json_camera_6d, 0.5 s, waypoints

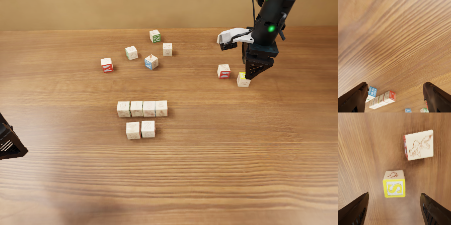R 217 -122 582, -7 62 78, 13 -77 62, 61. L -286 50 384, 19 47 87, -73 -53 44, 62. Camera 442, -1 -62 -79
{"right": {"position": [0.217, -0.122, 0.582], "rotation": [-0.989, -0.144, 0.028, 0.130, -0.771, 0.623], "gripper": 0.061}, "left": {"position": [-0.286, 0.050, 0.384], "rotation": [-0.659, 0.712, -0.241, -0.728, -0.525, 0.440], "gripper": 0.062}}

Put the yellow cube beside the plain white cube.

{"right": {"position": [0.214, -0.098, 0.608], "rotation": [-0.994, -0.106, -0.011, 0.075, -0.770, 0.634], "gripper": 0.062}, "left": {"position": [-0.286, 0.051, 0.384], "rotation": [-0.661, 0.710, -0.243, -0.728, -0.527, 0.439], "gripper": 0.062}}
